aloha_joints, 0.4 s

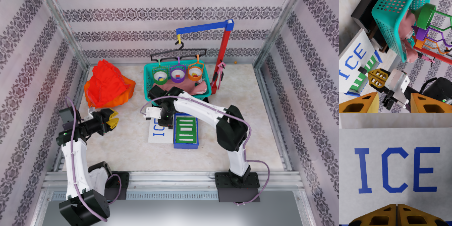R joints 52 114 98 -63 -6 -35, 251 41 124, 3 21 -98, 100 -6 2, 0. L joints 23 46 41 -46 61 -60, 227 242 233, 62 -68 -39, 48 -6 88, 26. Camera -164 -4 945, 50 2 -87, 0 -100 -2
[0.393, 0.808, 0.708, -0.797, 1.070, -1.051, 0.28, 0.902, 1.995, 1.717, -1.102, -0.109, -0.612, 0.00]

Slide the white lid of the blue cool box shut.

[0.393, 0.808, 0.708, -0.797, 1.070, -1.051, 0.28, 0.907, 2.020, 1.720, -1.071, -0.141, -0.619, 0.00]
